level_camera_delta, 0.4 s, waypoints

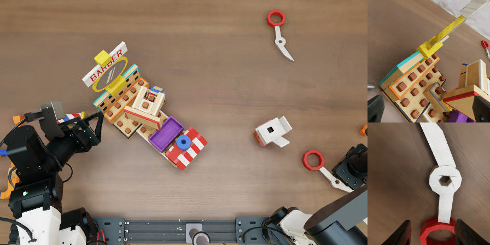R 432 836 124, 2 100 4, -71 4 -70, 41. L -227 726 233, 36 46 81, 82 -57 -3, 79. Camera 896, 1 96 29, 100 -1 0

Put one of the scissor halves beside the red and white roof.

R492499491496499503501 L500500500499500500501
